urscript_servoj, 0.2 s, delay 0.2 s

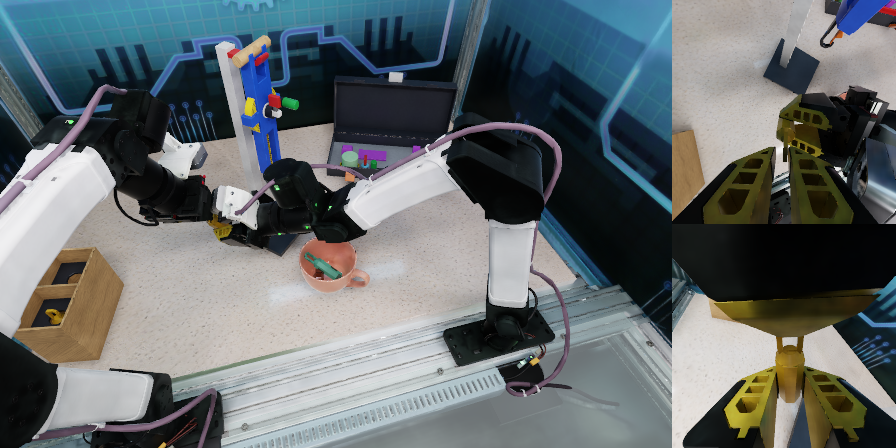R joints 57 106 61 26 -7 -28, 275 155 170, 40 86 -33, 88 -26 40, 22. L joints -21 72 73 -65 10 -5, 256 177 224, 34 -29 -89, -35 -92 17, 14. Camera -225 73 694, 64 -17 -75, -26 -96 0
servoj([1.0000, 1.8522, 1.0635, 0.4550, -0.1242, -0.4806]) # right
rq_move(195) # right
servoj([-0.3586, 1.2564, 1.2683, -1.1402, 0.1682, -0.0811]) # left
rq_move(217) # left

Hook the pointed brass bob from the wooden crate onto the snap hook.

servoj([0.9688, 1.7978, 0.9726, 0.5059, -0.1385, -0.4503]) # right
rq_move(255) # right
servoj([-0.2866, 1.2134, 1.3229, -1.1942, 0.2132, 0.0014]) # left
rq_move(216) # left
